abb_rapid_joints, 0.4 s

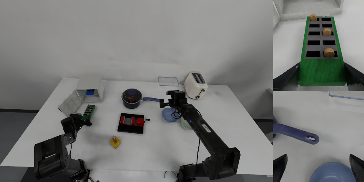R joints 11 82 71 -28 1 0, 426 -225 184, 74 13 -66, 18 -98 0, 87. L joints 28 81 23 25 27 17, 345 384 40, 85 -7 -51, -8 -100 0, 58. Camera -80 8 824, 68 -1 -73, 3 -100 3
T_ROB_R: MoveAbsJ [11.3,82.4,71.5,-27.5,1.4,-0.1], vmax, fine, tool0;
T_ROB_R: g_MoveTo 87.3;
T_ROB_L: MoveAbsJ [27.9,80.7,23.0,24.8,27.5,16.6], vmax, fine, tool0;
T_ROB_L: g_MoveTo 57.9;

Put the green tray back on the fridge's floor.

T_ROB_R: g_MoveTo 87.8;
T_ROB_L: MoveAbsJ [20.4,79.8,22.0,30.2,15.3,7.5], vmax, fine, tool0;
T_ROB_L: g_MoveTo 46.8;
